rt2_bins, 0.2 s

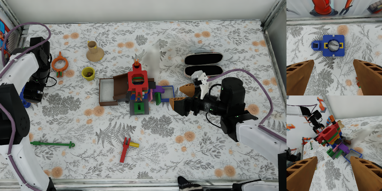R 327 -117 140, 43 84 -32, 72 -54 -44, 75. L 411 425 49, 1 48 -87, 100 -3 -1, 89. Camera 5 -2 845, 42 0 -91, -1 -100 -1

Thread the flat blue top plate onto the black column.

0 128 128 128 128 128 128 50 128 131 122 129 128 130 7
